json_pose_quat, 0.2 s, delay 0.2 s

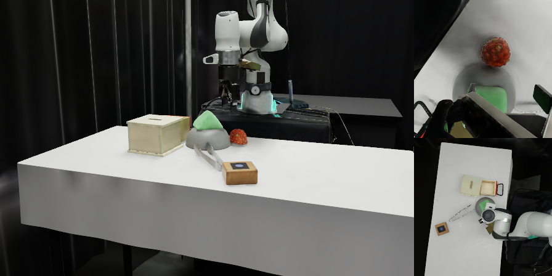R 419 -14 132, -1 2 -100, 79 61 1, 87. Camera 1807 382 390, -92 -32 -24, -33 94 0
{"arm": {"position": [0.419, -0.014, 0.132], "rotation": [0.008, -0.443, -0.897, -0.009], "gripper": 0.087}}

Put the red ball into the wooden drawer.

{"arm": {"position": [0.392, 0.019, 0.109], "rotation": [0.001, -0.418, -0.908, 0.003]}}
